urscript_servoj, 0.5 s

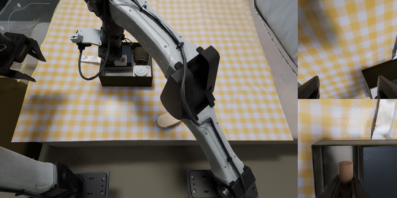R joints 39 145 153 -83 -12 -51, 390 131 125, 5 31 -95, 100 2 6, 14. L joints 22 103 98 -85 10 -52, 317 326 176, 8 -16 -98, 96 -26 12, 66. Camera 48 0 551, 41 -1 -91, -2 -100 0
servoj([0.6785, 2.5321, 2.6624, -1.4542, -0.2155, -0.8916]) # right
rq_move(218) # right
servoj([0.3793, 1.7902, 1.7167, -1.4838, 0.1771, -0.9129]) # left
rq_move(85) # left

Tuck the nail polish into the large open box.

servoj([0.6786, 2.5523, 2.5369, -1.3638, -0.2122, -0.8923]) # right
rq_move(255) # right
rq_move(84) # left
